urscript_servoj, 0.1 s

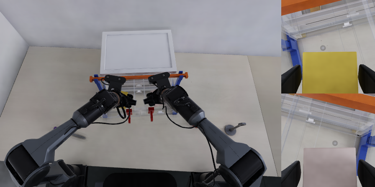R joints 31 93 -77 -9 52 22, 333 -70 214, 42 16 -89, 35 -94 0, 74. L joints -44 89 -70 16 54 -37, 312 99 214, 44 -7 -90, -16 -99 0, 73. Camera 10 -6 937, 41 2 -91, 5 -100 0
servoj([0.5447, 1.6172, -1.3421, -0.1632, 0.9147, 0.3774]) # right
rq_move(64) # right
servoj([-0.7606, 1.5456, -1.2216, 0.2791, 0.9458, -0.6453]) # left
rq_move(66) # left

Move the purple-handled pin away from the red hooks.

servoj([0.5453, 1.6147, -1.3464, -0.1617, 0.9285, 0.3753]) # right
servoj([-0.7539, 1.5393, -1.2307, 0.2639, 0.9548, -0.6240]) # left
rq_move(62) # left
